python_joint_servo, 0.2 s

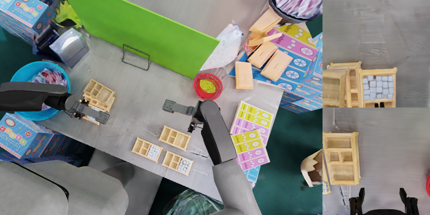R joints 43 50 -64 -93 -20 38 76, 387 -240 103, 0 0 -100, 100 0 0, 70. L joints -55 64 102 -117 -9 51 -38, 246 229 65, 1 0 -100, -100 1 -1, 2. Camera 232 -151 1071, 16 7 -99, 38 -92 0
right.servo_j([0.751, 0.870, -1.120, -1.621, -0.346, 0.661, 1.332])
right.gripper.move(0.070)
left.servo_j([-0.959, 1.114, 1.776, -2.045, -0.155, 0.898, -0.657])
left.gripper.move(0.002)

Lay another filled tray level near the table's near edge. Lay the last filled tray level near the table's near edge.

left.servo_j([-0.961, 1.123, 1.778, -2.057, -0.153, 0.904, -0.658])
left.gripper.move(0.000)
